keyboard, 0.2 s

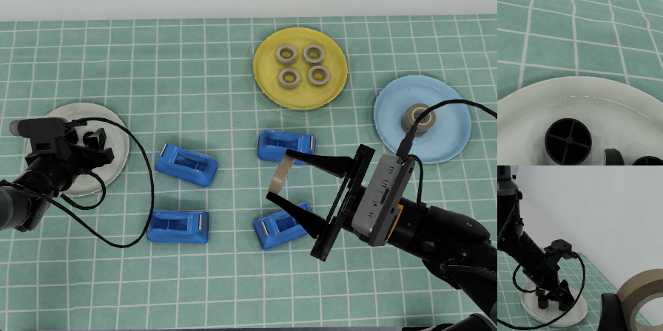R 64 575 202, -90 0 43, 40 -33 85, 50. L -262 813 360, 14 59 80, 98 -21 -2, 47. Camera 858, 3 93 36, 100 -3 0

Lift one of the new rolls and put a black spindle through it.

R> x6 L> f3 w2
